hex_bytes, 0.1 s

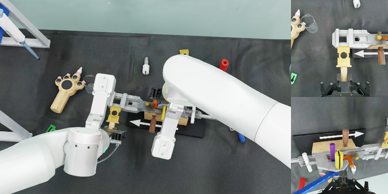R 51 827 404, -10 95 31, -98 -16 16, 0. L -92 874 339, 10 86 50, 98 -1 -18, 14. Camera 955, 0 89 45, 100 0 0

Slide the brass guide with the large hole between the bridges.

800800800800800800FFF81880080D800800800D42
